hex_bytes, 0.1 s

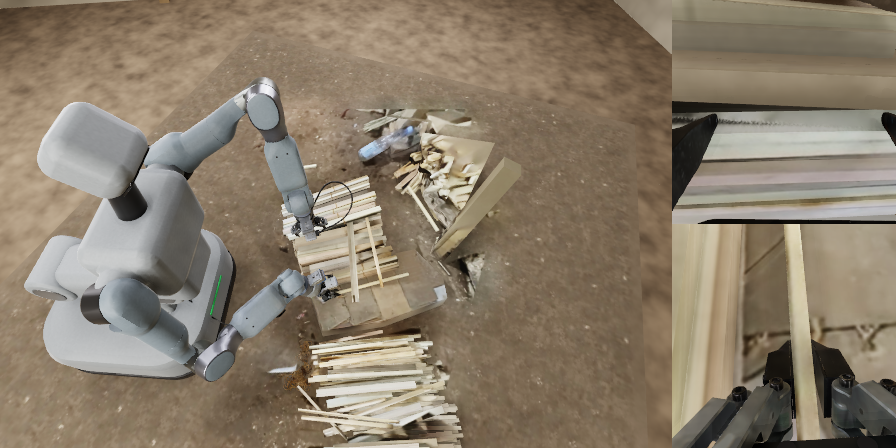R 10 1404 540, 58 80 17, 29 0 -96, 13. L -101 1247 741, 8 98 17, -96 12 -25, 101. Camera 1508, 0 85 53, 100 0 0

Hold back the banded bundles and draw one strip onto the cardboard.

80D7F57DD8077F980CB598167FB7E6800800800000
